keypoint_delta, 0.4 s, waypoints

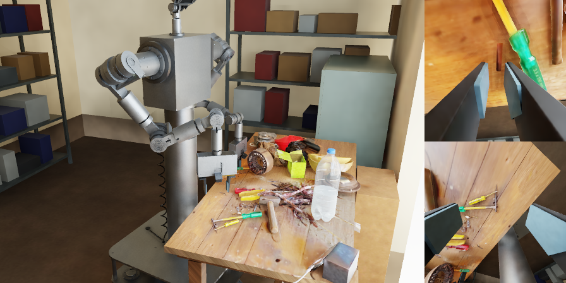R 17 695 1359, 0 100 0, -98 0 -18, 82. L 143 865 1979, 0 100 -1, -46 -1 -89, 17. Base. Camera 879, 0 34 94, 100 0 0

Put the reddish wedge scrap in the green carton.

R500499500500501499500500500 L502502502505500510495500490 B500500500
